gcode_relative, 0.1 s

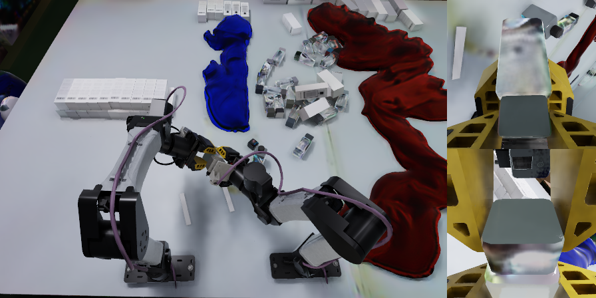R 297 42 151, 76 63 -15, 55 -50 67, 35. L 275 63 187, 7 -75 -65, 55 -52 65, 31. Camera -109 31 867, 52 -1 -86, -2 -100 0

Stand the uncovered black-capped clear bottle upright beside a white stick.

T1 G91 G1 X1.0 Y-1.0 Z-1.6 A0.0 B0.0 C0.0 S0.0
T2 G91 G1 X-1.1 Y1.3 Z0.8 A0.1 B0.2 C0.0 S0.0
